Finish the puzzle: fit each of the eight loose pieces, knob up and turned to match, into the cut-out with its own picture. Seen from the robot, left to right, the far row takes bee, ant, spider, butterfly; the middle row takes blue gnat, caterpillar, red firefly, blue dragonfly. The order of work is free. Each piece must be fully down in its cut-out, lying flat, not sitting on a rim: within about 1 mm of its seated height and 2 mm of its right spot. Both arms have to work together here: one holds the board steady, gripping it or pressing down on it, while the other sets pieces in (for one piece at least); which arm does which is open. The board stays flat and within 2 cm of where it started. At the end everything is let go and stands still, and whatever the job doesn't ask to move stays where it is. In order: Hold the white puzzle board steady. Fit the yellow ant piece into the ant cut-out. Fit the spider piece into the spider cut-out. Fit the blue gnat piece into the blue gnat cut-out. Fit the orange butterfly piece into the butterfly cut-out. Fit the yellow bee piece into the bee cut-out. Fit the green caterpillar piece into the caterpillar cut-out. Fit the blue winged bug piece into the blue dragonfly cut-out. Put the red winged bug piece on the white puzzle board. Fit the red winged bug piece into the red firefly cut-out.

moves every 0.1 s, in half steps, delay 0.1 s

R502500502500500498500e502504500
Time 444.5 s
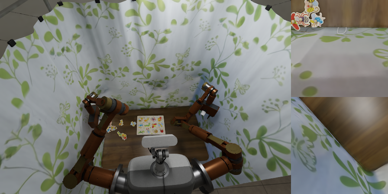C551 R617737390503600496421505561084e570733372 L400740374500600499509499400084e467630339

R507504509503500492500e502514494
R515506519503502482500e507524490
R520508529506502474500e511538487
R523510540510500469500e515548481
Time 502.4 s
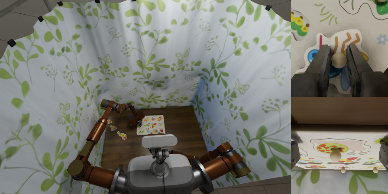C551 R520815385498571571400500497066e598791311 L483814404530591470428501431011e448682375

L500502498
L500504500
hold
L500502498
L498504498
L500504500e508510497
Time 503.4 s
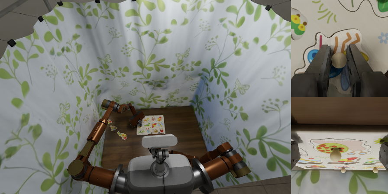C551 R520815385498571571400500497066e598791311 L483816404529591470427501431011e449683374

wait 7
L500500500498500500517
L500500500498500500517
L498500500500500500506
hold
hold
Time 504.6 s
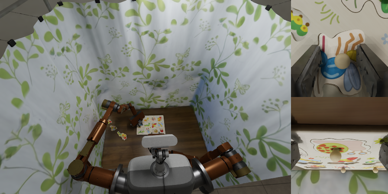C551 R520815385498571571400500497066e598791311 L483816404530590470428501431027e449683374

hold
L500494500
L500488500
L500458500
L500428502
L502418504
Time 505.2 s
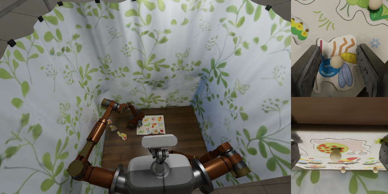C551 R520815385498571571400500497066e598791311 L483810403529590469427500431027e450679373

L502418502
L500452502
L500486504
hold
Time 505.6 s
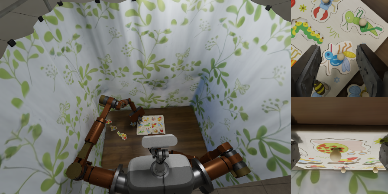C551 R520815385498571571400500497066e598791311 L484797403530590469427501432027e450667371

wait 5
L488506495500504502500e498502502
L457520481502516504500e486500505
L418532461502530506500e471496510
L392540441502540506500e459494515
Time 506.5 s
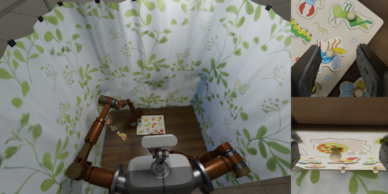C551 R520815385498571571400500497066e598791311 L477800400525591468421500439027e448667372

L380540428500548506500e451492515
L383534418496554502500e447492515
L395526417496554498500e447492513
L413518424496548496500e453492511
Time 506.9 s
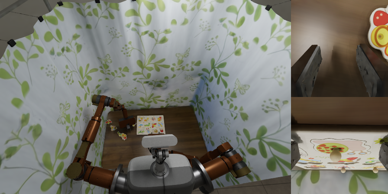C551 R520815385498571571400500497066e598791311 L451808384508592461404497473027e438666375

L438512440496540494500e463496508
L466506466496524496500e478498505
L489502487498508498500e492500501
L498500498
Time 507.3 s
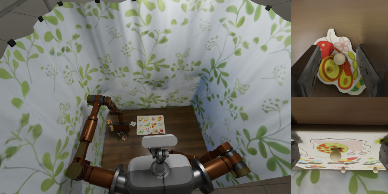C551 R520815385498571571400500497066e598791311 L440810373501590457400500498027e431665377

hold
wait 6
L498512502504500506500
L498524504509500511500
L502518502508500507500
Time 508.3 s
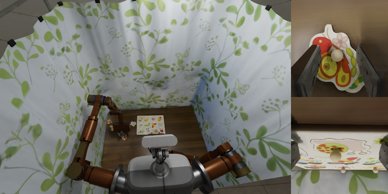C551 R520815385498571571400500497066e598791311 L439812374499592460400498498027e432665377

L502512500
L500512500
L498510500
L500508500
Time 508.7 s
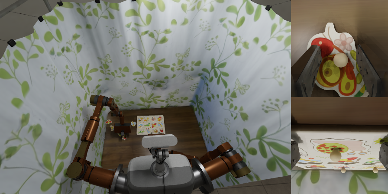C551 R520815385498571571400500497066e598791311 L440815373497592461400496498027e435667376

L500504500
hold
L500502500500500500473
L500502500500500500473
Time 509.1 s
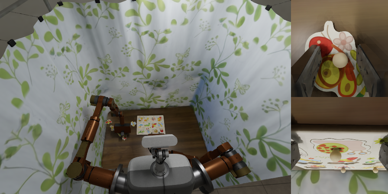C551 R520815385498571571400500497066e598791311 L440816374497592461400496498019e435668376

L500500500500500500490
L500500500498500500490
L500500500498500500490
L500494500e510494497
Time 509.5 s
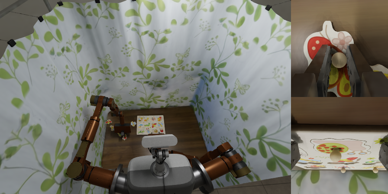C551 R520815385498571571400500497066e598791311 L440816374497592461400496498011e435667376

L500488500e510490495
L500464500
L502440500
L500432504
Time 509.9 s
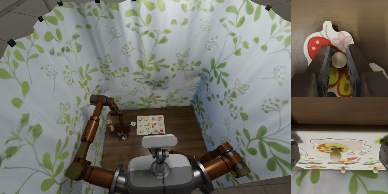C551 R520815385498571571400500497066e598791311 L440811374498592461400496497011e436664375

L500432504
L500432504
L502432504
L502432502
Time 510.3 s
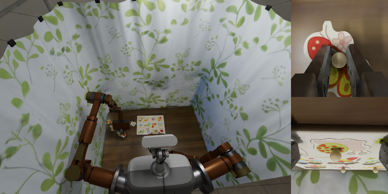C551 R520815385498571571400500497066e598791311 L440796374497592461400496498011e436651371

L500432502
L500432504
L500432504
L500460502
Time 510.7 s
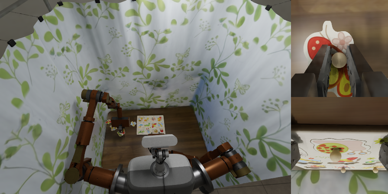C551 R520815385498571571400500497066e598791311 L440782374497592461400496498011e435640365

L500488502
hold
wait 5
L502502502502498502490e504500498
L507506511504494502490e506504500
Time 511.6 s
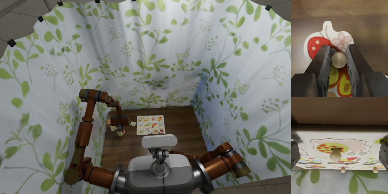C551 R520815385498571571400500497066e598791311 L440779374497592461400496497011e435637363

L513510519504490502490e510510503
L518514529506484504490e514514505
L526522536510480507490e516518507
L531526542512474507490e520522507
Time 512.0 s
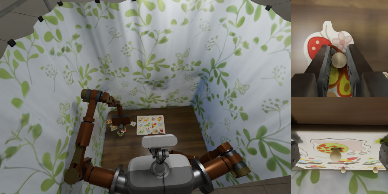C551 R520815385498571571400500497066e598791311 L442781379498594465401493487011e437639364

L539528549512470507490e524528508
L546532555514468507490e527532510
L552534558514464507490e528536508
L558536558514460505490e530538508
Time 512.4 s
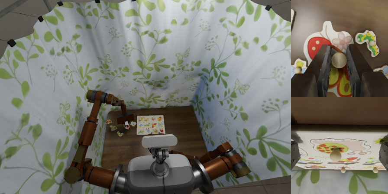C551 R520815385498571571400500497066e598791311 L451787391500597474408490462011e442645366

L564536558514458501490e532540506
L572536559514456499490e534542506
L578536557514454499490e534544504
L583536556512452497490e534548504
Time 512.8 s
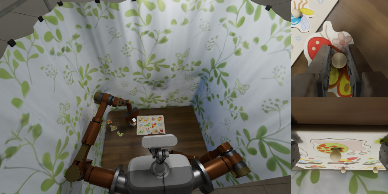C551 R520815385498571571400500497066e598791311 L466795404506599486427494432011e449654367

L591534552511452493490e534548502
L593532546509452491490e534548500
L595528542507450490490e532548498
L598526537507452488490e532546496
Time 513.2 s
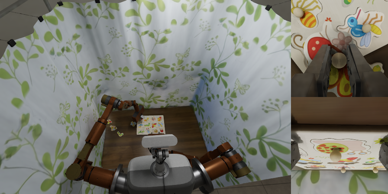C551 R520815385498571571400500497066e598791311 L485801416514599498458504409011e456664367

L598524531505454484490e530546494
L596520526501454482490e528546494
L595516522499456484490e526544494
L591514518499458484490e527540492
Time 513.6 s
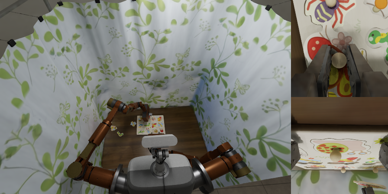C551 R520815385498571571400500497066e598791311 L507806423524597507495509401011e463673366

L585512512497462482490e525536490
L580508507497466482490e521534491
L572506505495468484490e519530491
L562504504495472486490e517528491
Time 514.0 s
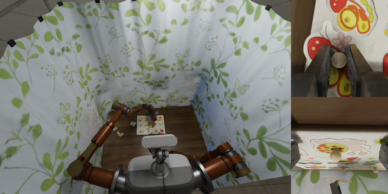C551 R520815385498571571400500497066e598791311 L527807426535593514528504404011e468681364

L552502501497478488490e514522493
L542500501497482490490e510516495
L530500500497488492490e508514497
L516500499498494496490e504508496
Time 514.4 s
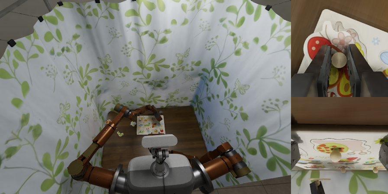C551 R520815385498571571400500497066e598791311 L535807427539590517541500409011e470685363

L504502500e502504500
hold
hold
hold
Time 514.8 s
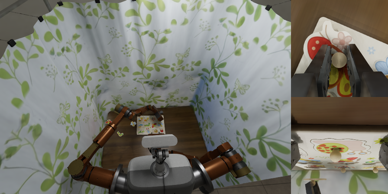C551 R520815385498571571400500497066e598791311 L537807427540590517543498410011e471686363

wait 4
L500504500
L502508498
L500512498
L498510498
L498508500
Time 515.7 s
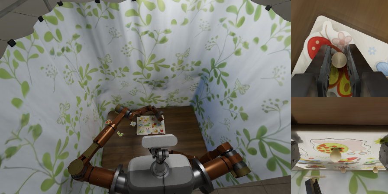C551 R520815385498571571400500497066e598791311 L537809426541590517543498410011e471687363

L500508500
L500508498
L500506498e489508509
L500506500e487508509
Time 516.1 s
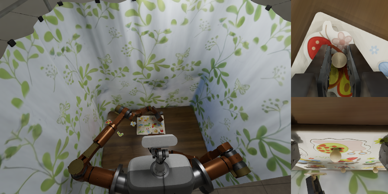C551 R520815385498571571400500497066e598791311 L537811426540590518543498410011e471688363

L498506502
L498506500
L500506498
L500504500
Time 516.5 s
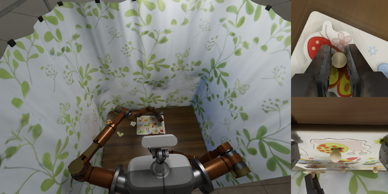C551 R520815385498571571400500497066e598791311 L538812425541590517543498410011e470689364

L500504500
L500504500
L500506500
L500506500
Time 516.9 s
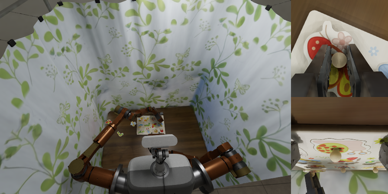C551 R520815385498571571400500497066e598791311 L538813426541590517543498410011e469690364

L500504498
L498504500
Le492506505
hold
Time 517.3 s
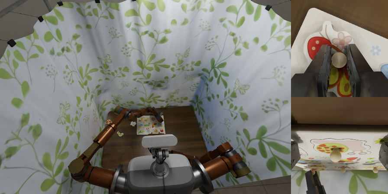C551 R520815385498571571400500497066e598791311 L538814425540590517542498409011e469691364

hold
hold
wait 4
L502500498498500500490
L500500496
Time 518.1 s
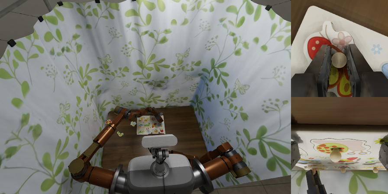C551 R520815385498571571400500497066e598791311 L538814425540590517542498409011e469691364

hold
hold
L502502500
L502504500
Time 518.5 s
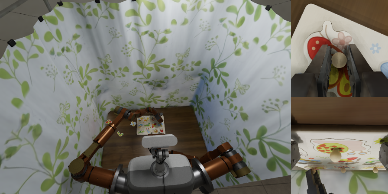C551 R520815385498571571400500497066e598791311 L538814425540590517543498410011e469691364

hold
L500504500
L500504500
hold
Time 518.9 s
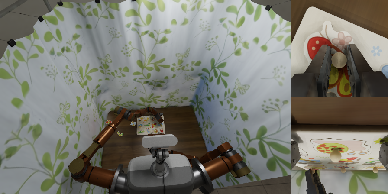C551 R520815385498571571400500497066e598791311 L538814425541590517543498410011e469692364

L500504500
L500506500
L500500500
L500500500
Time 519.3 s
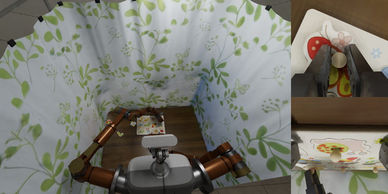C551 R520815385498571571400500497066e598791311 L538814426541590517543497410011e469692364

L500502498
L500498498
L498496498
hold
hold
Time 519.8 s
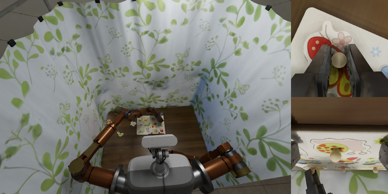C551 R520815385498571571400500497066e598791311 L538814425541590517543498410011e469692364

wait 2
L500500500
L502496500
L502496500
L500496500
L498496500
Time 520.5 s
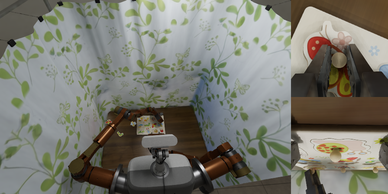C551 R520815385498571571400500497066e598791311 L538814425541590517543497410011e469691364

L498496500
L498498500
L498498500
L498500500
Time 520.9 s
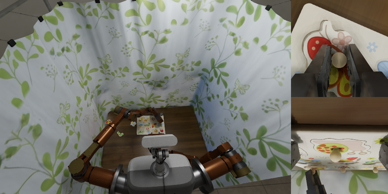C551 R520815385498571571400500497066e598791311 L537814424540590516542497410011e469691364

L500504500
L500504500
L500502502
L500504502
L500504500
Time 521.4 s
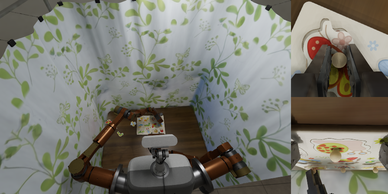C551 R520815385498571571400500497066e598791311 L537814425540590517542498409011e468691365

L500504500
L500506500e492508505
L500506500e492508505
hold
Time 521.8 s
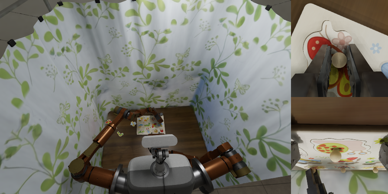C551 R520815385498571571400500497066e598791311 L537815425540590517542498409011e468692365

hold
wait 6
L500500500498500500517
L500500500500500500517
L500500500500502500506
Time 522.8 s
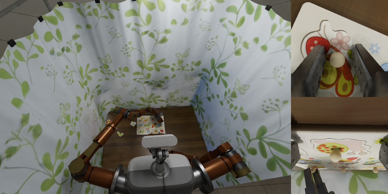C551 R520815385498571571400500497066e598791311 L537815425540590517543498410027e467692365

hold
hold
hold
L500494500
